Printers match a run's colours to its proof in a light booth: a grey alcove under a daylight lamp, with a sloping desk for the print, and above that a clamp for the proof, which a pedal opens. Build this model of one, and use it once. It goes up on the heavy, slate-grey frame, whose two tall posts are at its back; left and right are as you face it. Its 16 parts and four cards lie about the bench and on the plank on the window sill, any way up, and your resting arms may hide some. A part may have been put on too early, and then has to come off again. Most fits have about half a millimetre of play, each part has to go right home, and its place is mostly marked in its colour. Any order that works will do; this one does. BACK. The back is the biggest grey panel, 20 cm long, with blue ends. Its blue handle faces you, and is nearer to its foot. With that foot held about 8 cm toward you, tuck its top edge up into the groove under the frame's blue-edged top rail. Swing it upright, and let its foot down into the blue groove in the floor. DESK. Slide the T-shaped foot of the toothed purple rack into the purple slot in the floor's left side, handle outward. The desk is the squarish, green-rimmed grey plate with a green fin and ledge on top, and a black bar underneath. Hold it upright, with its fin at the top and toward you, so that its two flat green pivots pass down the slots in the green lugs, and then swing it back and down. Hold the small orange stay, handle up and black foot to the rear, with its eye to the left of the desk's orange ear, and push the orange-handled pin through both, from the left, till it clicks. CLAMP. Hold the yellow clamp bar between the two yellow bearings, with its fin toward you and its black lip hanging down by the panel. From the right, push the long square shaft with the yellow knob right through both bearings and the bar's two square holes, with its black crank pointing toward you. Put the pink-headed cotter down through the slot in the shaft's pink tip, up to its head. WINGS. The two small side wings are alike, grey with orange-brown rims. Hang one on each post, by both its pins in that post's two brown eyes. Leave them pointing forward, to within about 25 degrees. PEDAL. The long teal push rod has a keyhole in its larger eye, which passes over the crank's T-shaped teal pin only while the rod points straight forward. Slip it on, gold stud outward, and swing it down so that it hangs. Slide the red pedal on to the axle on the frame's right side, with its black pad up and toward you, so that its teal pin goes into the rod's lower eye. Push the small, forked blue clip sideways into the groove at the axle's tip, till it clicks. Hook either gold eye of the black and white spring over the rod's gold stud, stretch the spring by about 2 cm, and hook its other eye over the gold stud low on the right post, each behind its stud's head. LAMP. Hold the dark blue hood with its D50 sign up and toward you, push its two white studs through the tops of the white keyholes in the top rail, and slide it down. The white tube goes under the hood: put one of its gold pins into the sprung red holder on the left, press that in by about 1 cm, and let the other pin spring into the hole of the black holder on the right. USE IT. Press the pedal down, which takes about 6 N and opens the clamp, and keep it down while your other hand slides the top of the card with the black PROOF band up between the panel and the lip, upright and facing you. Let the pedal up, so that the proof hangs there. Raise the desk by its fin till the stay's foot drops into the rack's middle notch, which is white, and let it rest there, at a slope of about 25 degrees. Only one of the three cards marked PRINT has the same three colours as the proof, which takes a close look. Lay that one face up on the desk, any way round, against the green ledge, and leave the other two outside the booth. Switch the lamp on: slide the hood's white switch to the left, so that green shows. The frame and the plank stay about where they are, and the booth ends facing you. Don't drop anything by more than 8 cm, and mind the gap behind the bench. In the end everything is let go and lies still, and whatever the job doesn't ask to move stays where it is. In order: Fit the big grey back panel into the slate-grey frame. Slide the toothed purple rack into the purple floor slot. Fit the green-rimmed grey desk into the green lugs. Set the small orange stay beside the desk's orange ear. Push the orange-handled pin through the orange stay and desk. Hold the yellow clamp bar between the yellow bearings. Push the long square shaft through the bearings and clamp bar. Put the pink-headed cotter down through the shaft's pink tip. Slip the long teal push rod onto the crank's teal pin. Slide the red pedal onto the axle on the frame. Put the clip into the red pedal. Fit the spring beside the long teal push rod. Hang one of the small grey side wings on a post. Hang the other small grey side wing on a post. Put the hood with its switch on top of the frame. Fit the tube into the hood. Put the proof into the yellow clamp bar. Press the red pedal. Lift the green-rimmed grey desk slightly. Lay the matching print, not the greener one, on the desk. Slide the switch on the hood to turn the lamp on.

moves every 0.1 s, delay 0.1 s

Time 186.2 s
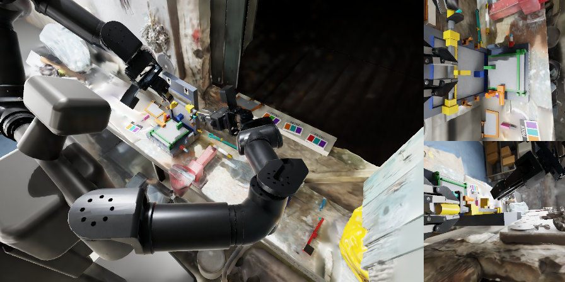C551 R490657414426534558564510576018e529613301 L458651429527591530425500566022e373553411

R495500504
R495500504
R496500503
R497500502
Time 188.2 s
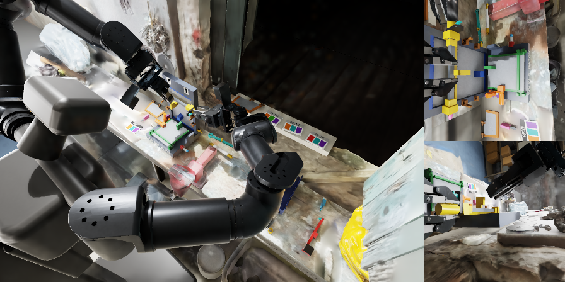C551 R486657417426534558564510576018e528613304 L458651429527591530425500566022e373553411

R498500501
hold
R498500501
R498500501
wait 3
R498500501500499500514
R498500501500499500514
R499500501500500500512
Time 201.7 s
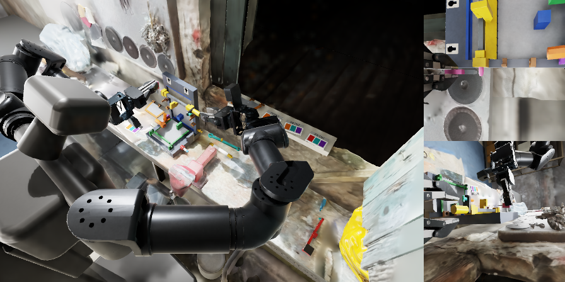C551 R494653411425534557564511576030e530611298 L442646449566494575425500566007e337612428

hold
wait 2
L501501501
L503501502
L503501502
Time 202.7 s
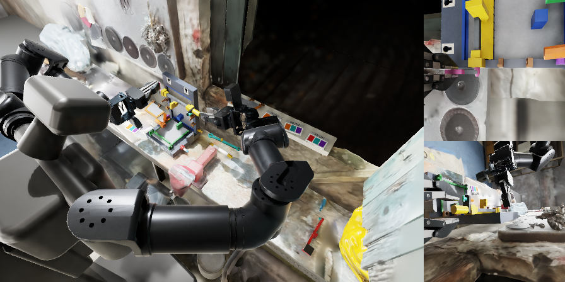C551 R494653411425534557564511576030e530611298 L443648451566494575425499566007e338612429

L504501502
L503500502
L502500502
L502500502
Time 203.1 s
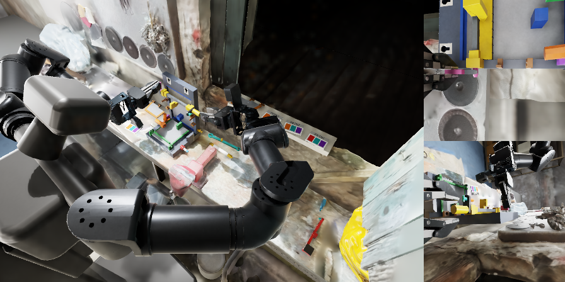C551 R494653411425534557564511576030e530611298 L444648451566494575425499566007e340612430

L502500501
L502500501
L502500501
L502500501
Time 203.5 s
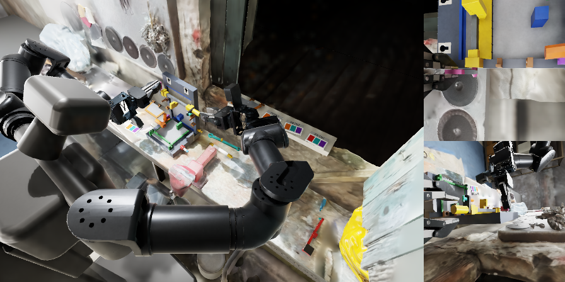C551 R494653411425534557564511576030e530611298 L445648452566494575425499566007e340612430

L502500501
L502500502
L502500501
L502500502
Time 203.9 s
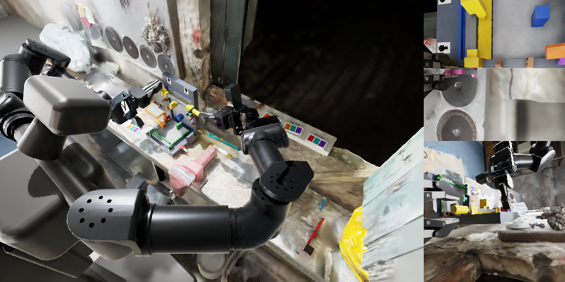C551 R494653411425534557564511576031e530611298 L445648452566494575425499566007e340612430

L500500500
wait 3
L499498499
L500497499
L501495499
L501495500
L500494500
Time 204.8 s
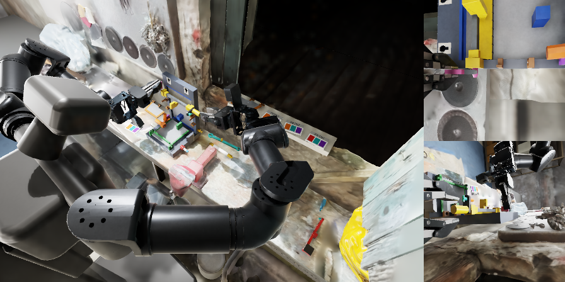C551 R494653411425534557564511576031e530611298 L445647452566494575425499566007e340612430

L500494499
L501496499
L501496500
L501496501
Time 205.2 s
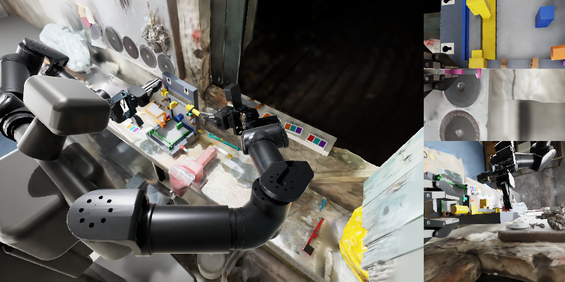C551 R494653411425534557564511576031e530611298 L445646452566494575425499566007e339611429

L502494501
L502494501
L502494501
L502495501
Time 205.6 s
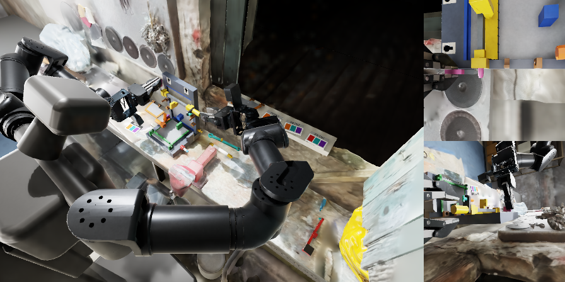C551 R494653411425534557564511576031e530611298 L446645452566494575425499566007e339611429

L501496500
L502496501
L503497502
L503497503
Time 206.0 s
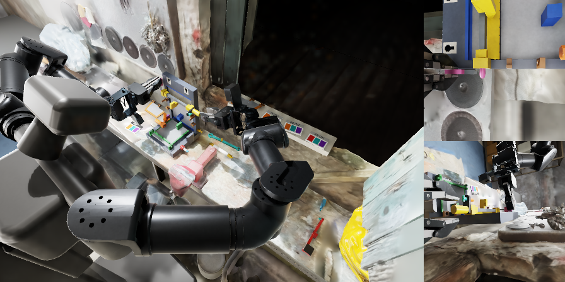C551 R494653411425534557564511576031e530611298 L446644453566494575425499566007e339610429

L503497503
L502497502
L502498500
L502499500
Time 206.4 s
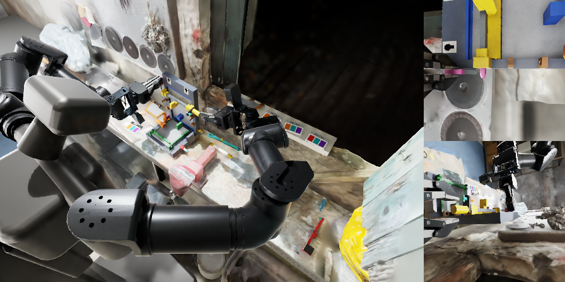C551 R494653411425534557564511576031e530611298 L446643453566494575425499566007e339610429

hold
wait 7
L500501500
L500503500
L500504500
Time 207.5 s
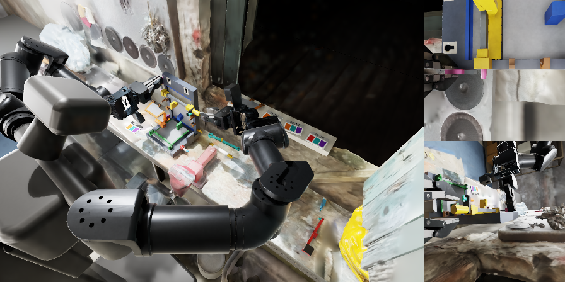C551 R494653411425534557564511576031e530611298 L447643454566494575425500566007e340610430

L499504499
L499504499
L500504499
L500505500
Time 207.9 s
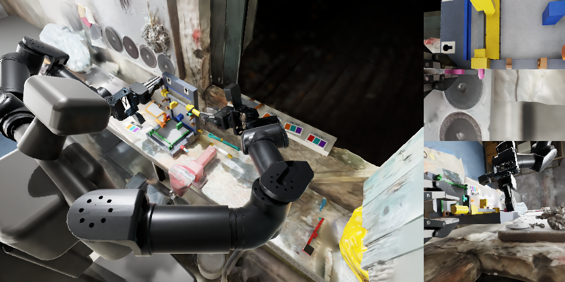C551 R494653411425534557564511576031e530611298 L447644454566494575425500566007e340610430

L500504499
L499504499
L499505499
L499506499
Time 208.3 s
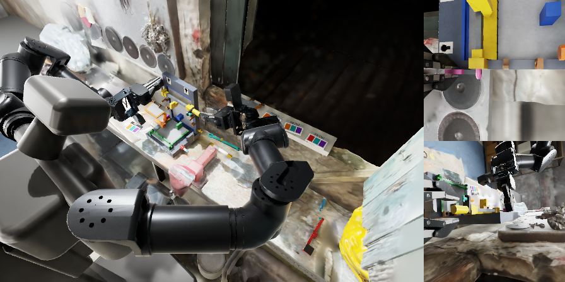C551 R494653411425534557564511576031e530611298 L447645453566494575425500566007e341611430

L500506499
L500505499
L499505499
L499505499
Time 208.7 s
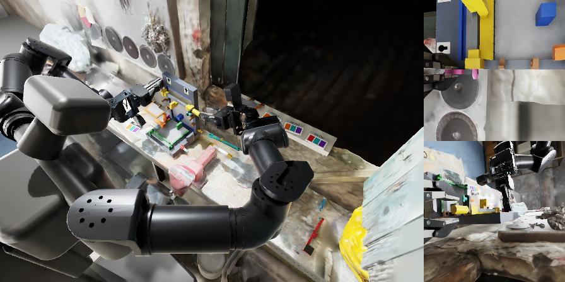C551 R494653411425534557564511576031e530611298 L447647453566494575425500566007e342611430

L499506499
L499506499
L499506499
L500506500
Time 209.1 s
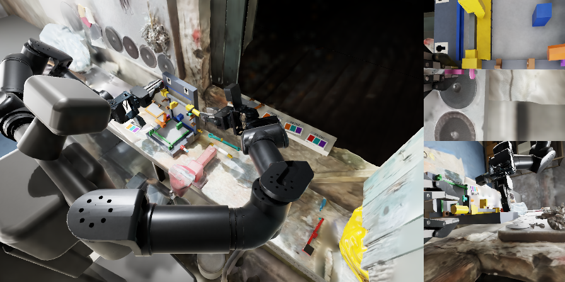C551 R494653411425534557564511576031e530611298 L447648453566493575425500566007e342612431

L500506500
L499504499
L499504499
L499504499
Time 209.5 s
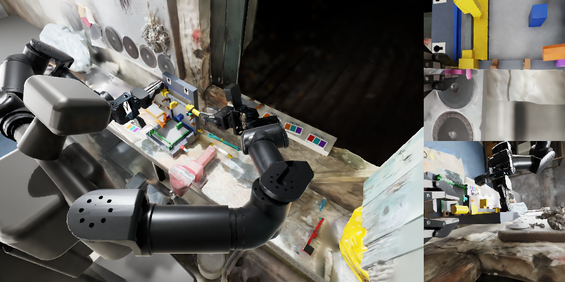C551 R494653411425534557564511576031e530611298 L447649453566494575425500566007e343612431

L499504500
L500504500
L500504499
L499503499
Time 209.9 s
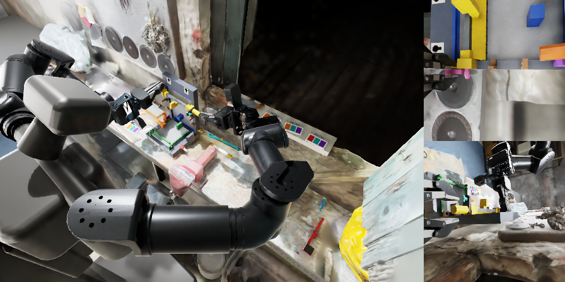C551 R494653411425534557564511576031e530611298 L447650453566494575425500566007e343613431

L499502500
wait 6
L500501500499500500514
L500501500499500500514
L500501500500500500512
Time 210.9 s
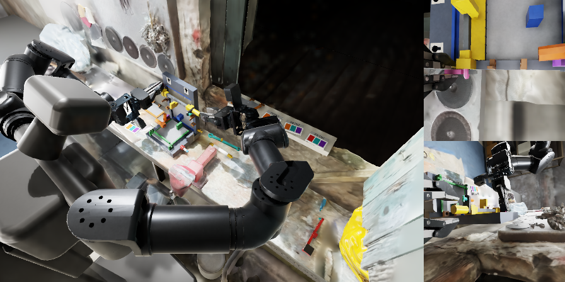C551 R494653411425534557564511576031e530611298 L446651453566494575425500566012e343613431

hold
hold
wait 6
L492501491e494501498
L478502475e482503493
